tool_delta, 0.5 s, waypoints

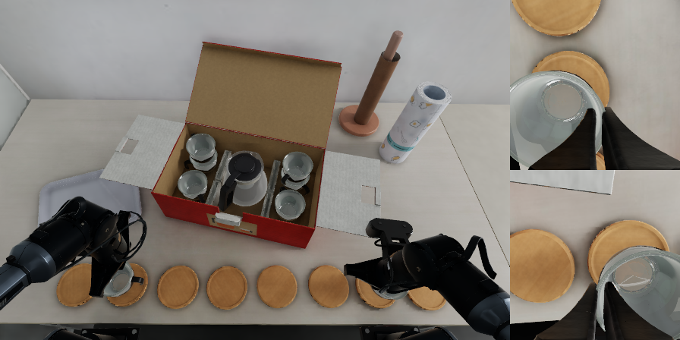R 261 630 135, 0 100 10, 99 1 -12, 5. L -284 627 170, -17 99 0, 8 1 100, 6. Camera 718, 1 84 54, 100 -1 0

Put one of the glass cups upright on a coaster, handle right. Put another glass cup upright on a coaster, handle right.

R500501511499500500495 L499501510501500499494
